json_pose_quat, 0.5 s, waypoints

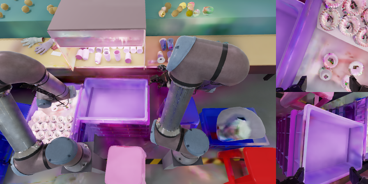R 458 -173 4, 9 62 -78, 0 78 62, 87. L 450 536 -101, 14 5 -99, -34 94 0, 81. Camera -150 -45 937, 51 -1 -86, -6 -100 -2
{"right": {"position": [0.458, -0.173, 0.004], "rotation": [0.040, 0.015, 0.943, 0.330], "gripper": 0.087}, "left": {"position": [0.450, 0.536, -0.101], "rotation": [0.072, -0.170, 0.983, 0.014], "gripper": 0.081}}

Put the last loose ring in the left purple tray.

{"done": true}
